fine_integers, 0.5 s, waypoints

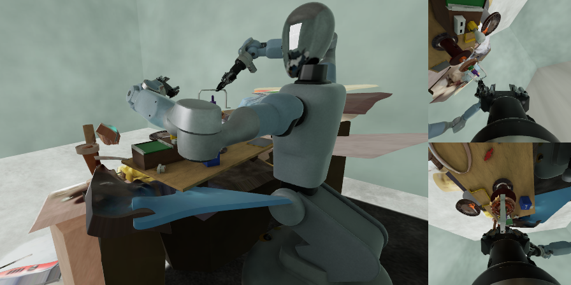R 509 -83 951, 32 65 -69, -90 43 -1, 18. L 509 215 998, 51 -85 11, 62 46 64, 51. Camera -327 901 1052, 63 -72 -29, -75 -66 -1
50889,-8347,95069,-12864,20288,5330,1771,50865,21523,99837,11131,9472,-2738,5055

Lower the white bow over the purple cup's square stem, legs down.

50579,-7876,94228,-13253,20240,5395,0,50860,21516,99834,11135,9476,-2741,5070
